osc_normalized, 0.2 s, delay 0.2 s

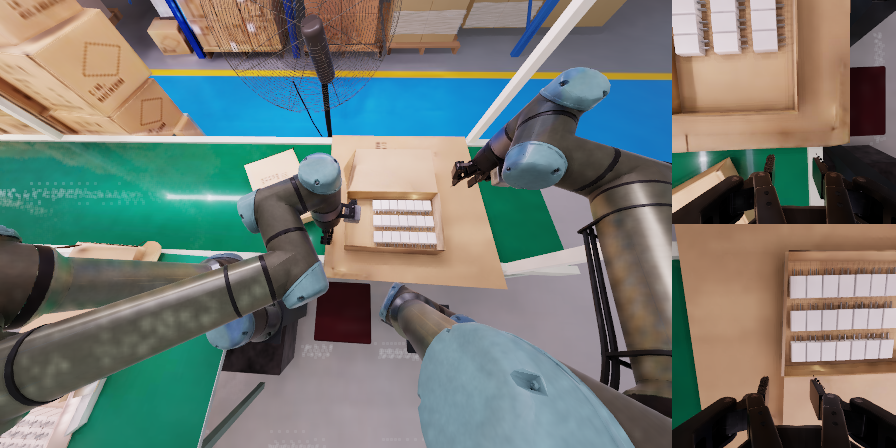R 448 -367 249, 10 0 -100, 4 100 1, 45. L 284 54 193, -2 0 -100, -100 5 2, 41. Camera 83 2 776, 37 5 -93, 5 -100 -4

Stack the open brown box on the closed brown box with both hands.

[0.026, -0.004, -0.198, 0.009, 0.033, -0.002, 0.16, -0.027, -0.131, -0.143, -0.007, -0.001, 0.009, 0.13]
